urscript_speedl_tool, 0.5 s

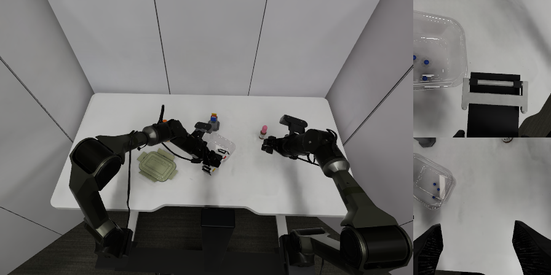R 225 704 426, -27 87 42, 94 33 -7, 61. L 23 784 425, 62 78 -7, 59 -52 -61, 44. Camera 910, 0 83 56, 100 0 0

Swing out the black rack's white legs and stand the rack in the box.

speedl(in_tool([-0.012, -0.088, -0.001, 0.43, -0.18, 0.54]), a=5) # right
rq_move(96) # right
speedl(in_tool([0.060, 0.036, -0.034, -0.22, 0.19, -0.63]), a=5) # left
rq_move(178) # left
